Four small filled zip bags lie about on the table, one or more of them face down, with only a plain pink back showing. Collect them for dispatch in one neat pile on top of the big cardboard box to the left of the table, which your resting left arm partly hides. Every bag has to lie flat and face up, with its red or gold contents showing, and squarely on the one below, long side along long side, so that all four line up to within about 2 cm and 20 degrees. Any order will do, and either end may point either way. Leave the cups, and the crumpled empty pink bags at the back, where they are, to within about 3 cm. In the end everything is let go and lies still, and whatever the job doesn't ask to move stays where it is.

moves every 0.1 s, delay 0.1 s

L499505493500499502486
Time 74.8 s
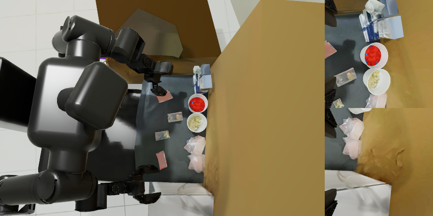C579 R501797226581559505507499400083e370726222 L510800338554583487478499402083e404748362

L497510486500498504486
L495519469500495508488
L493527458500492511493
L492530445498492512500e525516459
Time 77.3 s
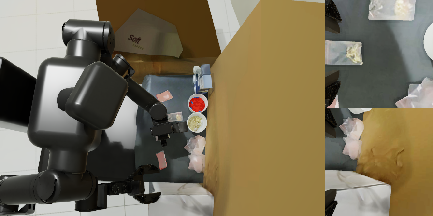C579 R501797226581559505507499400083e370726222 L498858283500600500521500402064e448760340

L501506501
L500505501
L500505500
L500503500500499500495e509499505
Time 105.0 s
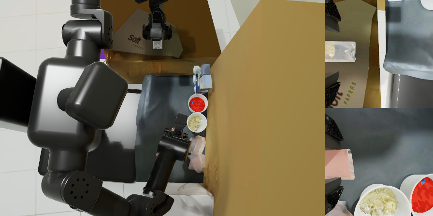C579 R518842287507594534597502475049e479738206 L493802394499598481400499500068e449667418

R492445511524497495500e469490450 L510491438470501501500
R489449512525496496500e465492456 L511492438470500501500
R488451511526497496500 L511492437470500501500
R489453509525497495500 L510492436469501501500
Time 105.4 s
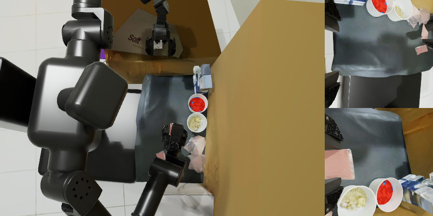C579 R514818291510573568598504481049e467733185 L498797365497577437400498503068e450682419

R488456508525497496500 L510491436469501501500
R487457509525497496500 L510492436470501501500
R489460507524498496500 L510492436470501501500
R489461507524498496500 L510492435470500501500
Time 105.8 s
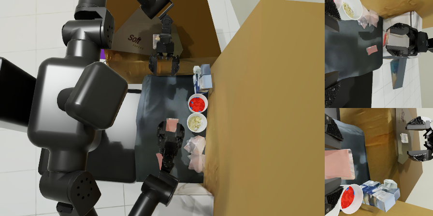C579 R509799295510543590599503487049e457731178 L501793339494543410400499506068e453706415

R489461507524498496500 L510492435471500502500
R489463505523498496500e483516508 L507493437474500501500
R490464506523497496500e485520513 L506493438477500501500e498561456
R493474505517499497500 L503497455485500501500e496542466
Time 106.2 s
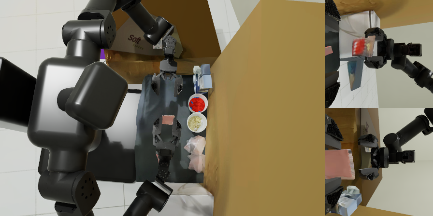C579 R504782298507509599600501493049e451735179 L504789313492507401400500508068e455729403

R497485503510500498500 L502500471492499501500
R499493501505500500500 L501502489
R500498501 L501500496
hold
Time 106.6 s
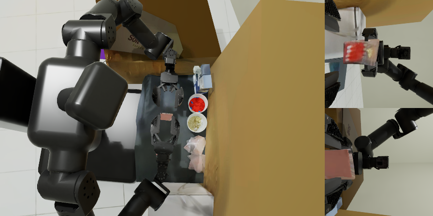C579 R504778299508500600600501492049e449738181 L504789306492499400400500508068e455738396

hold
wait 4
L499501490
L498501480
L496499469
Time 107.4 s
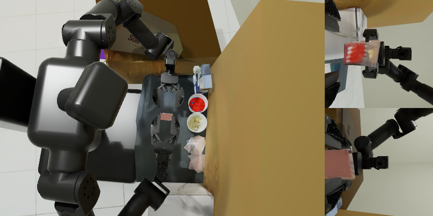C579 R504778299508500600600501492049e449738181 L505790302493500400400500507068e455739395

L495499465
L495499474
L497499485
L499500494500500500495
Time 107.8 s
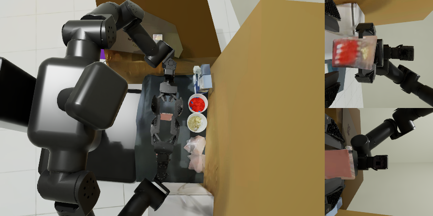C579 R504778299508500600600501492049e449738181 L504790293493500400400500507068e456741393

L499499496500500500495
L499499498500500500495
L499499499500500500492
L499500500500500500492
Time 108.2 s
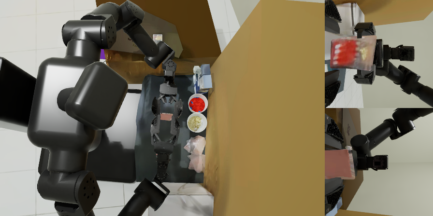C579 R504778299508500600600501492049e449738181 L504789292493500400400500507063e456741393

L499500500500500500492
L499500500500500500492
L499500500500500500492
L499500500500500500492
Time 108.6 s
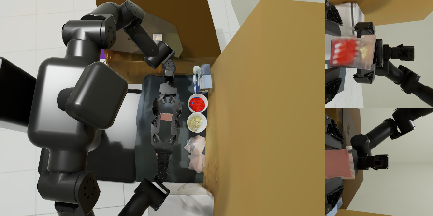C579 R504778299508500600600501492049e449738181 L503789292493500400400500507054e456741393

L500500500500500500492
L500500500500500500492
L500500500500500500495
L500500500500500500495
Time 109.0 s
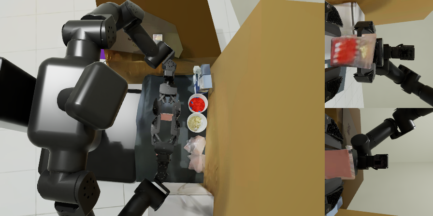C579 R504778299508500600600501492049e449738181 L503789292492500400400500508052e456741393

L500500500500500500506
hold
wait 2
R500499500500499500524
R500499500500499500524
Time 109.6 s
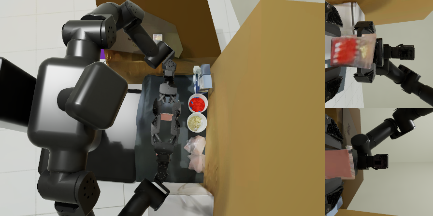C579 R504778299507500600600501493053e449738181 L503789292492500400400500508052e456741393

R501500500499500499520
R503501499499501499509
R503501498
R504502498
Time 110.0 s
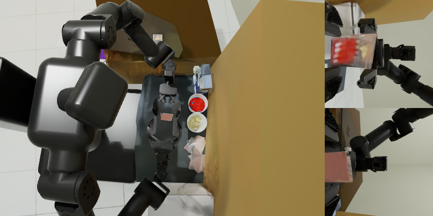C579 R503778299507500600600500493073e449738181 L503789292492500400400500508052e456741393

R504502498
R504502497
R503502488496500500495 L501500511502499500500
R502503480494500500495 L502500522504499500500
R502513463484499498495 L501503544511500500500
R500523452475497497495 L498505559518500500500
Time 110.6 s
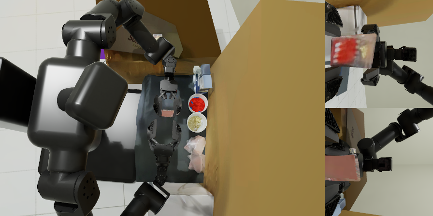C579 R502781292505511599600499495069e449732176 L504790300493507400400500507052e455733400

R502532450470496496500 L497507569524499499500
R501537457470495496500 L493507568525500499500
R500543461469495497500 L491508569527500499500
R501546462468495497500 L490508569529499499500
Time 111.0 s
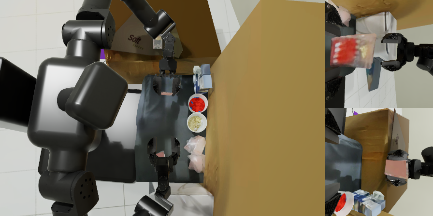C579 R501797274499552585600494504066e449721168 L503793328495541409400499505052e453710414

R501546465469495497500e505500501 L489508569530500500500
R502547465470495497500e506508506 L488508568530500500500
R501548468470496497500 L489508568530500499500
R500551469469496497500 L489508568530500499500
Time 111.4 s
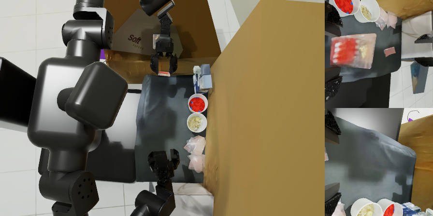C579 R501818258497585553599494515066e453722170 L500796357497576435400499503052e452684419

R499554472470495497500 L489508568530499499500e506448493
R499557473471495497500 L489508567530499500500e509455491
R499559476473496498500 L486510568530500501500
R499559480476497499500 L487510567530500500500
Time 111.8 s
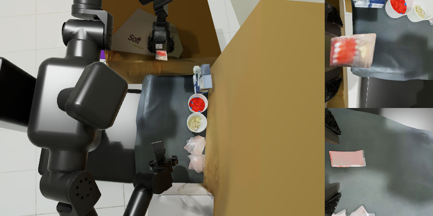C579 R500838250499598519597497524066e460731179 L497800382499595468400499500052e453668417

R501545487485499499500e509525533 L489514566530500500500
R502531490491500499500e501517522 L489518563528500500500
R502515492496501499500 L492533538517500500500
R502505496 L493546516508500500500
